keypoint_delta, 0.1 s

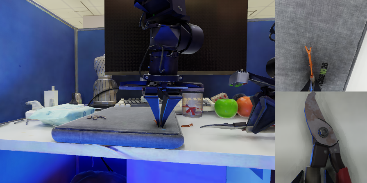R 261 90 387, -57 82 5, 25 12 96, 20. L 48 75 365, -3 99 16, 100 2 6, 4. Camera 121, 0 3 100, 100 0 0

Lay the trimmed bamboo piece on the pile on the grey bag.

R484477506498497512495499470 L494480502514494519523495526
